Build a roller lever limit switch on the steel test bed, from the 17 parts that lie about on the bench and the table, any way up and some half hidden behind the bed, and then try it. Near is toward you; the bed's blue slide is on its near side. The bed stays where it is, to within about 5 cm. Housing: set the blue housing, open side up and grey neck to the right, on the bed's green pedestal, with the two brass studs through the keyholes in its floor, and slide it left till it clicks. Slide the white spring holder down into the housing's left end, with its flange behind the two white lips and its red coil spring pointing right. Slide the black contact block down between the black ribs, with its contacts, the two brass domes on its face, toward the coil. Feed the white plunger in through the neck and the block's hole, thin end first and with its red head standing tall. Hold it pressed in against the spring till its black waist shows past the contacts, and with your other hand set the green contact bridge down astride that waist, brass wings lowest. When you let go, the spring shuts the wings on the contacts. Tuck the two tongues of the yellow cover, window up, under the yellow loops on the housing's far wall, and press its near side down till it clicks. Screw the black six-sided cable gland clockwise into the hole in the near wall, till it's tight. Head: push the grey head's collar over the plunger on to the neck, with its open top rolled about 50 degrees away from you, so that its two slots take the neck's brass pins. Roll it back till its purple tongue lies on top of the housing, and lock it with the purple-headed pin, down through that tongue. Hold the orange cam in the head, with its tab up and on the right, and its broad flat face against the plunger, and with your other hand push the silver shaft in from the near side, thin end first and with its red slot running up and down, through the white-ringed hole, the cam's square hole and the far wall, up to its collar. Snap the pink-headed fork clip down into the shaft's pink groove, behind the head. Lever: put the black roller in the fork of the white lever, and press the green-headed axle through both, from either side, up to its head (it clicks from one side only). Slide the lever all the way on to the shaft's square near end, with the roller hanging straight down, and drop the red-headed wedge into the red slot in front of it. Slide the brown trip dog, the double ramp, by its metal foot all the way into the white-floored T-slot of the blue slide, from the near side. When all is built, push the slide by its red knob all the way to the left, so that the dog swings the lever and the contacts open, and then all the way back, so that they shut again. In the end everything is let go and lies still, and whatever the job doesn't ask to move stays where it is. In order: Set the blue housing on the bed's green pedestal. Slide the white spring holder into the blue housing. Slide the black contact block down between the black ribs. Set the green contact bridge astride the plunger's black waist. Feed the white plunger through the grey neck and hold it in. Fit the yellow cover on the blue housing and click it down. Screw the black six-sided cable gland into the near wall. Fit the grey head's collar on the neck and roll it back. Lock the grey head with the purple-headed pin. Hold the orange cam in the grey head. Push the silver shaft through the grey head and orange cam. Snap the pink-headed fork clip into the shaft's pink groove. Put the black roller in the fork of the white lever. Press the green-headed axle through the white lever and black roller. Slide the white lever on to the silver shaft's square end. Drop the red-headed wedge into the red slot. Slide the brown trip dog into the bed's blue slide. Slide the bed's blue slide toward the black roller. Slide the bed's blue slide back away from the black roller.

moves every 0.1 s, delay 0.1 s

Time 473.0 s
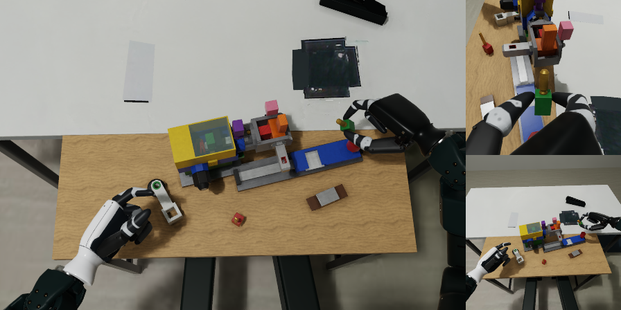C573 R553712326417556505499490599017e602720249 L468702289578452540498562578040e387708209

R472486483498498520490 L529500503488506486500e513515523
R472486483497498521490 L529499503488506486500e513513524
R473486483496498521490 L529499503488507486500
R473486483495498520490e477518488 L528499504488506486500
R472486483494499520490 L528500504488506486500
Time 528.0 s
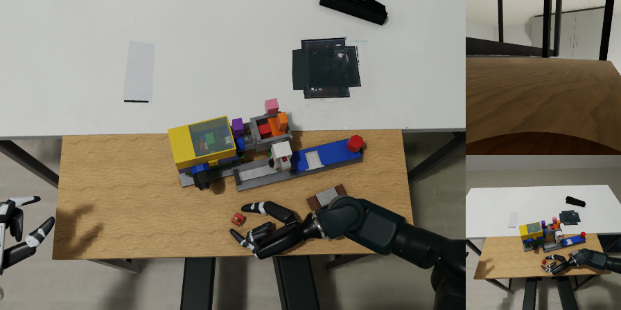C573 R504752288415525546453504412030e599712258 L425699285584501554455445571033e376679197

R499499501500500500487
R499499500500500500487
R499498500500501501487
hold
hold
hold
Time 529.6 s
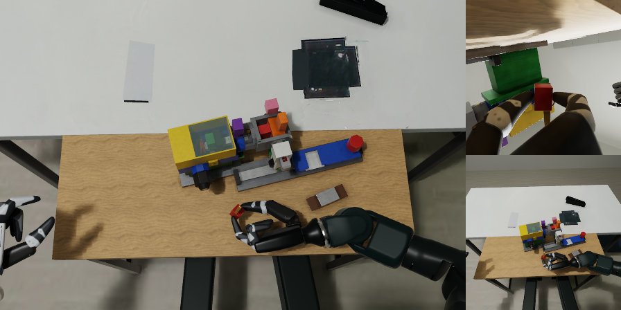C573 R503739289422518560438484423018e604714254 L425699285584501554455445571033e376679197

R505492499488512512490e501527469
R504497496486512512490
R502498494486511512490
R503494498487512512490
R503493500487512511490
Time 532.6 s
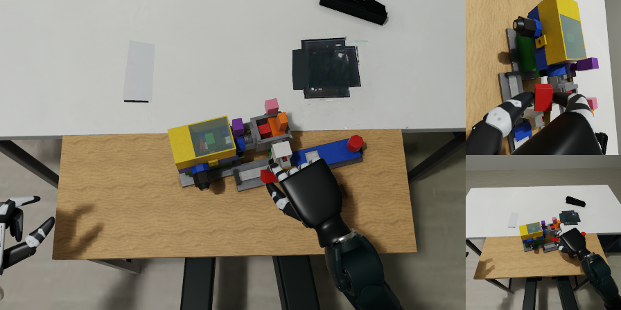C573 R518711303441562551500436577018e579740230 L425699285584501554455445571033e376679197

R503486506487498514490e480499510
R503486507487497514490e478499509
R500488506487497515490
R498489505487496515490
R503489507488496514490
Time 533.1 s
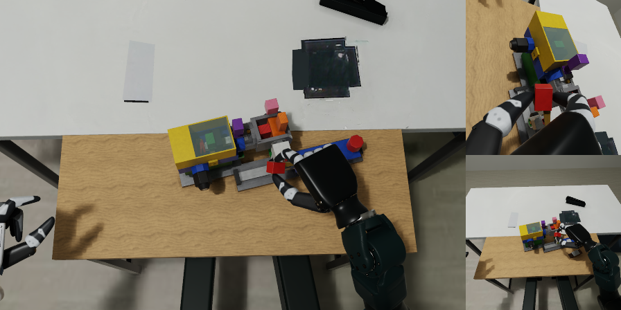C573 R521707305427558536509456589018e573739234 L425699285584501554455445571033e376679197

R504490507488496514490e488496510
R505491507488496514490e487496509
R502491506489494516490
R501491505490493516490
R505493508490494516490
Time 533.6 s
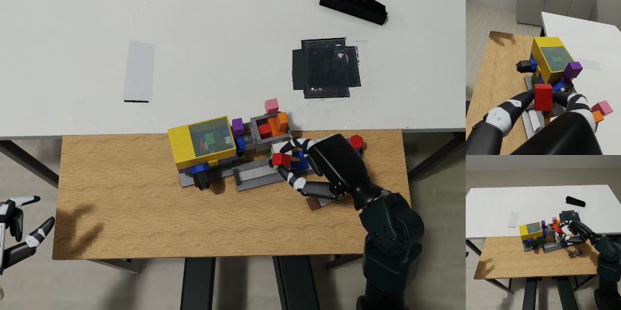C573 R523702307411542518510478597018e570737239 L425699285584501554455445571033e376679197

R504494507490493516490
R504495507491493516490
R504496506492492516490
R503497506493492516490
R503498506494492517490e504499502
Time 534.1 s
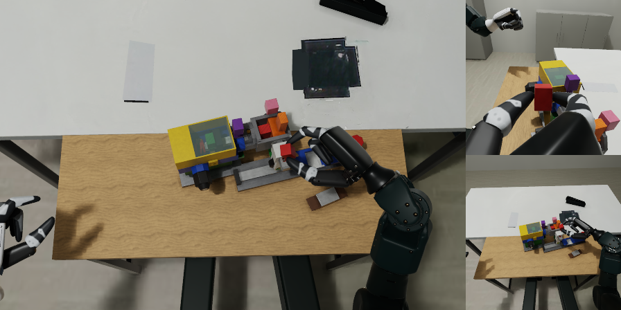C573 R526699310401513501500496600018e568736241 L425699285584501554455445571033e376679197

R502499505495491517490e505499501
R505504507495492516490
R506506507496493517490
R503507505497492518490
R499509503498495511490e502501499
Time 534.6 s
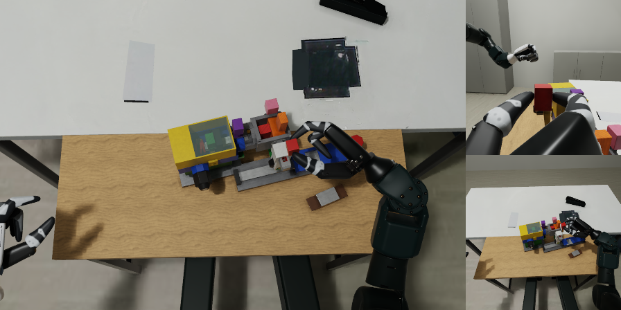C573 R528699311403483485485500599018e568736242 L425699285584501554455445571033e376679197

R498509502498498504490e507501498
R502509501
R505509502500501501490
R503508501
R502505501
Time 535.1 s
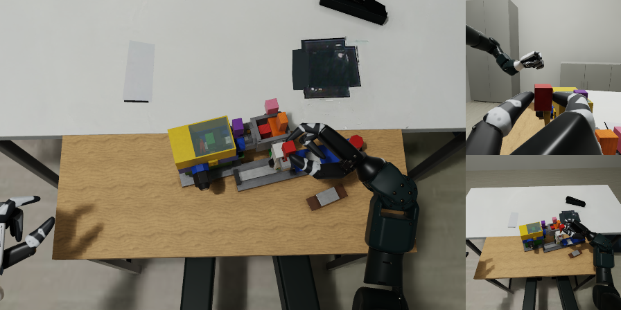C573 R526702312405476481481499598018e568736241 L425699285584501554455445571033e376679197

R501502501
R501500501
R502500501
R502500501
R502500501
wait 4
R500502500500501501490
R501506499499502501490
R501508498499502502490
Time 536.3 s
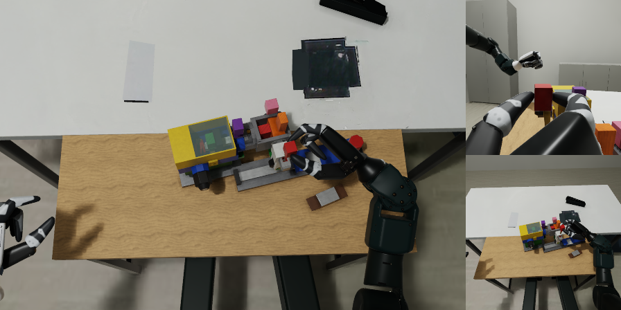C573 R527703312405475482482499598018e568736241 L425699285584501554455445571033e376679197

R500507498
R499503499
hold
hold
hold
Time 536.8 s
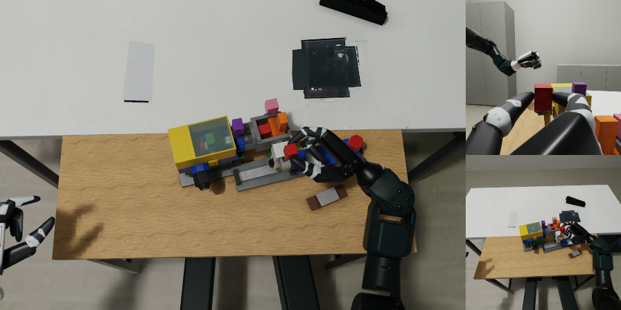C573 R527705312405474484484499599018e567737239 L425699285584501554455445571033e376679197

R499502500499501500490
R499504500
R499505500
R499505500
R499505500
R499505500
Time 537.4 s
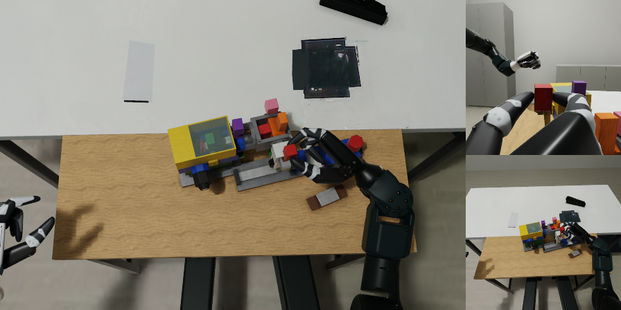C573 R527706312405473485484500599018e567738238 L425699285584501554455445571033e376679197

R499505499
R499505499e506500499
R499505500e507500499
R500506499
R502505500
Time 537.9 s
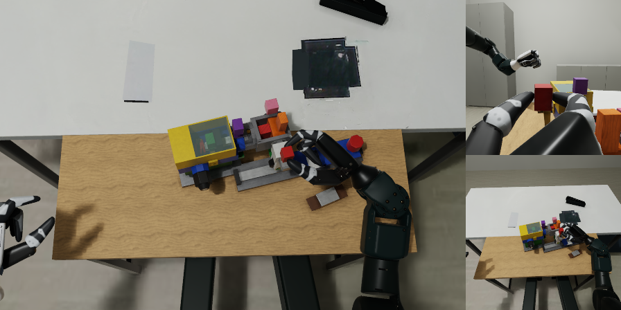C573 R526708311405473485484500599018e568738237 L425699285584501554455445571033e376679197

R501504500
R501504500
R501504500
R500506500
R500508500
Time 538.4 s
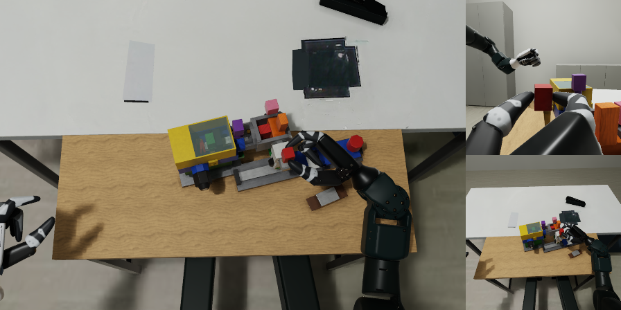C573 R527710311405473485485499599018e568738237 L425699285584501554455445571034e376679197

R500508501
R500510501
R500512501
R499513501498499498490
R500500500500500500490
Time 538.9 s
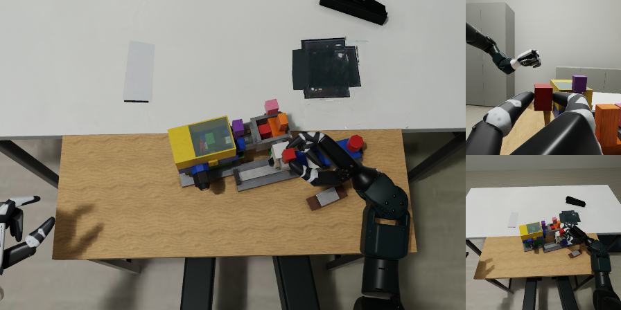C573 R527710311406471484484496599018e568738237 L425699285584501554455445571034e376679197

R500500500
R499502499
R499503499
R499502500
R499502500
R499499500
R499495500500499500490
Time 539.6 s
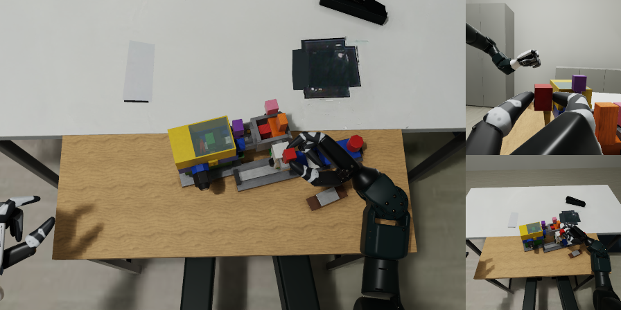C573 R527710311406471484485497599018e568738237 L425699285584501554455445571034e376679197

R499495500
R499495499
R499494499
R500492499501499498490
R500492500500499496490
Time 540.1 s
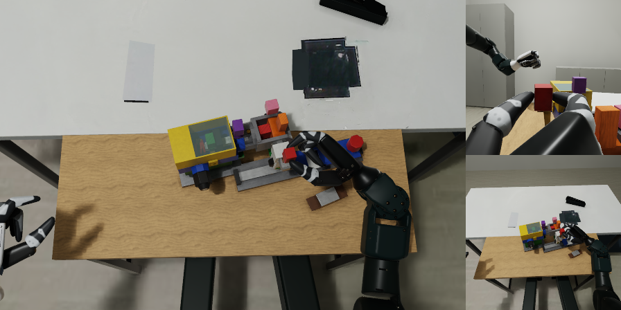C573 R527709311406471485485497599018e568738237 L425699285584501554455445571034e376679197

R500494500501499496490
R500497500
hold
hold
hold
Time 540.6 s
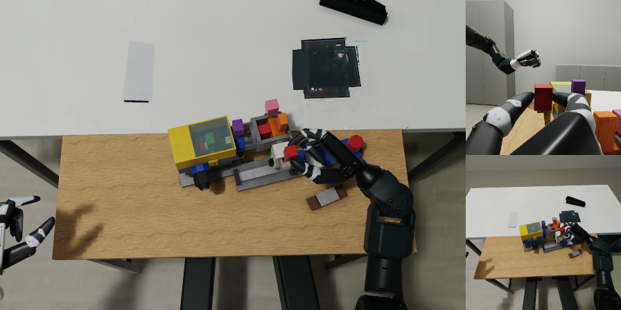C573 R528707311405474484484498599018e569738238 L425699285584501554455445571034e376679197

R499501500500499500490
R499503500500499502490
R499504500
R499505500
R499504499
R499504499499500500490
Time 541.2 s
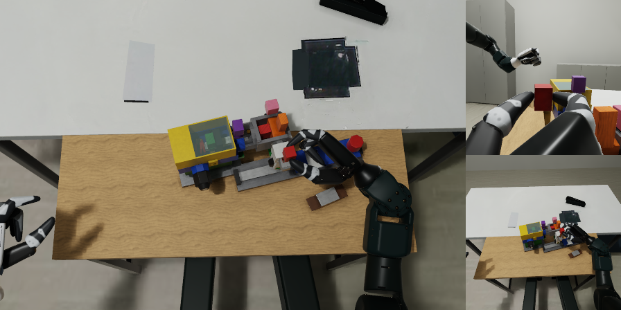C573 R527709312405474484484498599018e569738238 L425699285584501554455445571034e376679197

R500503499
R500504499
R499504500
R499504500
R499504500
R500504499
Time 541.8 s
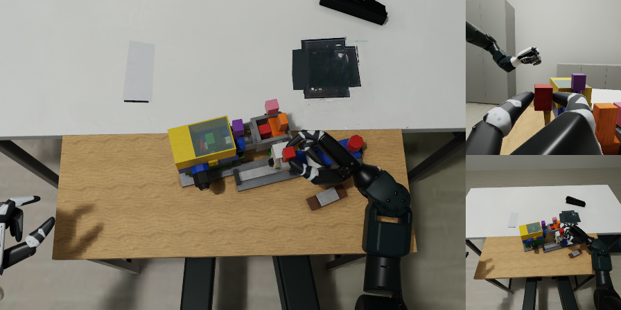C573 R527710312405474484484498599018e569738238 L425699285584501554455445571034e376679197

R500504499
R499504499
R499506500
R499508500
R499507500
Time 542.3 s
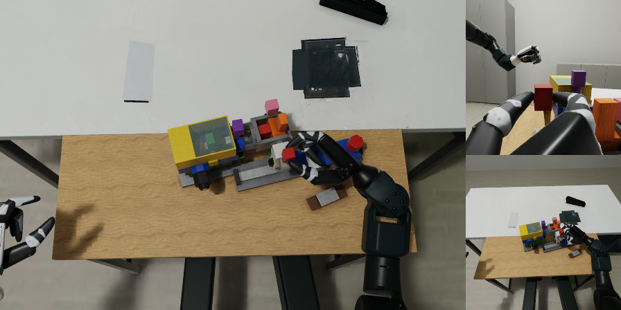C573 R527711312405474484484497599018e569738238 L425699285584501554455445571034e376679197

R499507499
R499507499
R499506499
R499507500
R499508500
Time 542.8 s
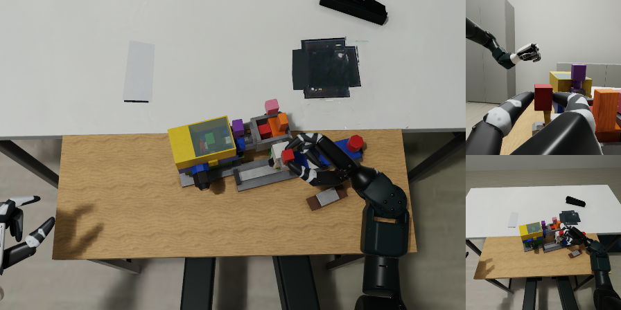C573 R527714312405474484484497599018e569738238 L425699285584501554455445571034e376679197

R499509500
R499508500
R500506500
R500505500
R500505500
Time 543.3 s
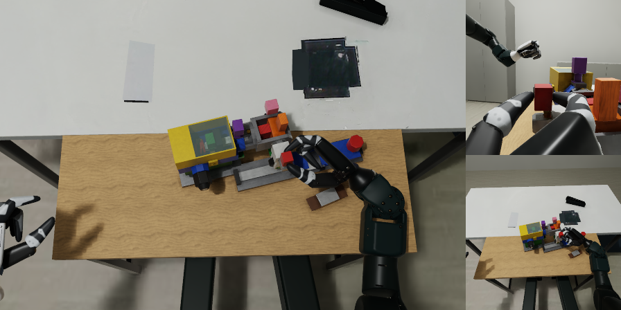C573 R527717312405474483484497599018e569738238 L425699285584501554455445571034e376679197

R501505500
R501506500
R502507500
R501506500
R501506500
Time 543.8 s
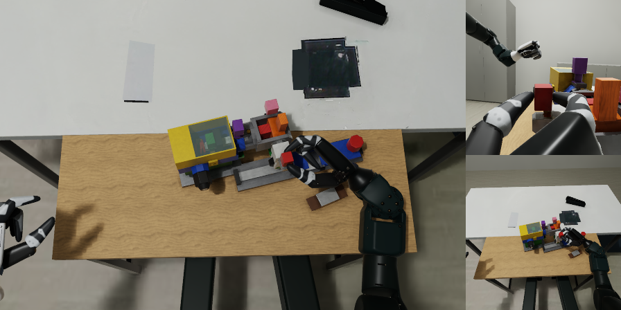C573 R527718312405473483484496599018e569738238 L425699285584501554455445571034e376679197

R501506500
R501506500
R501506500
R501506500
R500500500500500500490
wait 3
R500500500
R500499500
R499500500500500500531
R500500500500500500531
R500500500500500500519
R500498500501500500505
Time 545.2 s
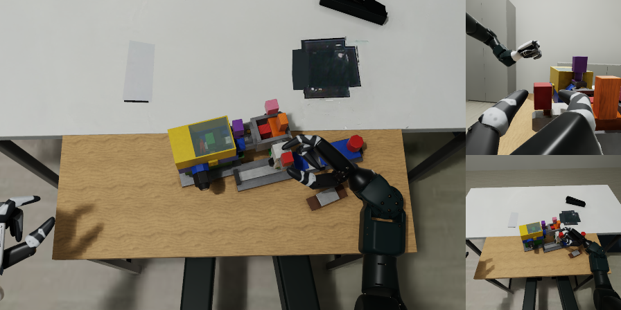C573 R527718312405473483483496599035e569738238 L425699285584501554455445571034e376679197

hold
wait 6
R510491501
R519483503501500498500
R525481502504499490507
R526484501506499483507
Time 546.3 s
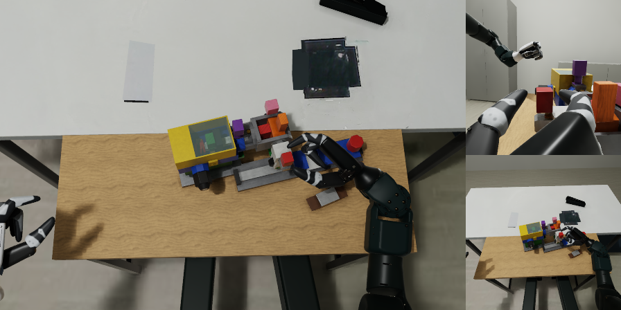C573 R531715312405476482482497598037e572737239 L425699285584501554455445571034e376679197

R525490500507499479505
R524497499508499479500e545485507
R524504498507499479500e545485504
R527506498507500479500
R526509497507499479500
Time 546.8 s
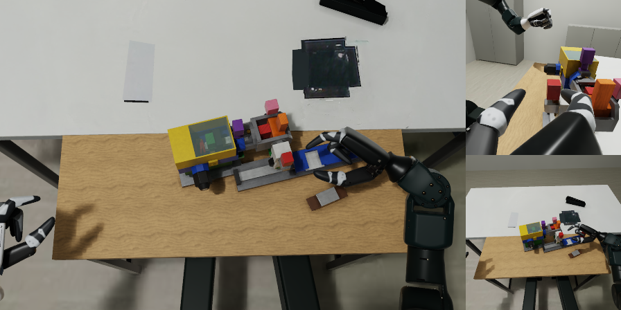C573 R538714310403505477476494597041e587732241 L425699285584501554455445571034e376679197

R522512495507498479500
R520514495507499479500e536483498
R520514495507499479500e536482496
R523516496507499479500
R523517497507499480500
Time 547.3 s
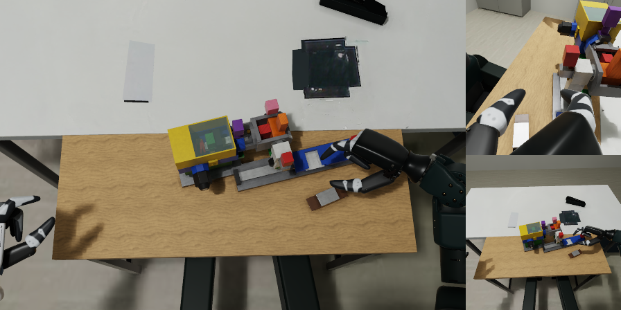C573 R548721307413544476470492595041e603725241 L425699285584501554455445571034e376679197

R517521494507499480500
R514522493507498480500e524487493
R512525492506498480500e523487492
R516525494506499480500
R511514497504500489500
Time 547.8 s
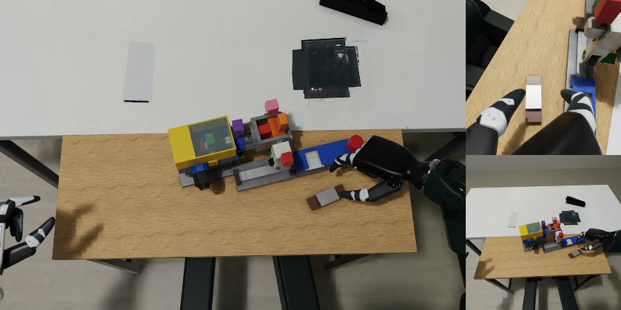C573 R554732304435573480463493593041e611720239 L425699285584501554455445571034e376679197

R504514497503500492500
R502516498503500491500
R500516496503499492500e508495497
R499512498503499494500e509493498
R503507499502500495500
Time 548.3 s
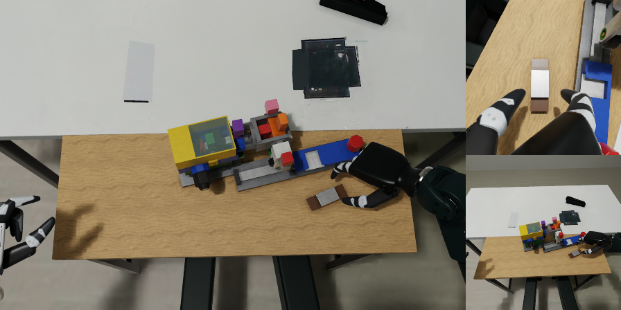C573 R555740302448583483461494592041e614719237 L425699285584501554455445571034e376679197

R503504501501501497500
R499505501
R497507500501501499500
R497508500e504496499
R496509499500500499500e505495500
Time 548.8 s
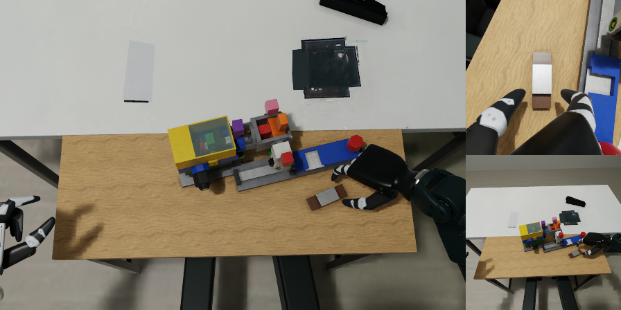C573 R555743302452586485461494592041e615718237 L425699285584501554455445571034e376679197

R500505500
R502499502
R501499502
R500499502
hold
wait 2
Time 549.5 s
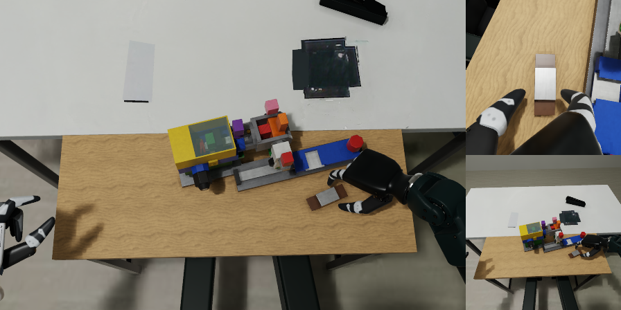C573 R555746301453587484460496592041e616718237 L425699285584501554455445571034e376679197

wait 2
R497505500
R494510499
R494512498
R493511496
R495510497
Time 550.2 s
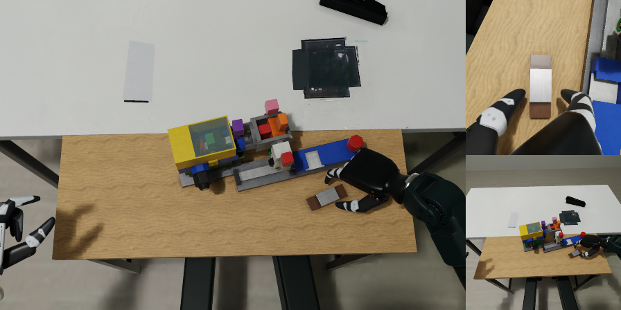C573 R553747302453587486461494592041e615719237 L425699285584501554455445571034e376679197

R495510496e502499499
R495509497e503497500
R499506498
R500503500
R499505499
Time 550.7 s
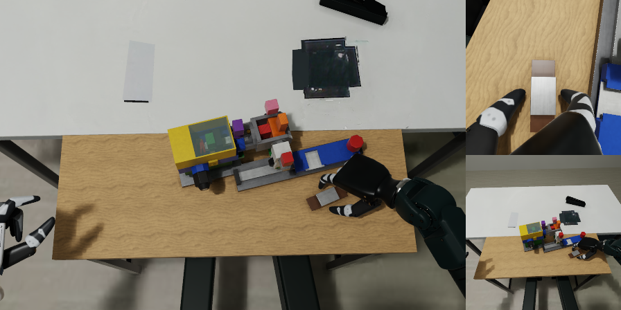C573 R551751301453587485461495592041e615719236 L425699285584501554455445571034e376679197

R498504499500500500460
R499503499500500499460
R499502499500500499480
R499502499500500500479
R499502499500500500479
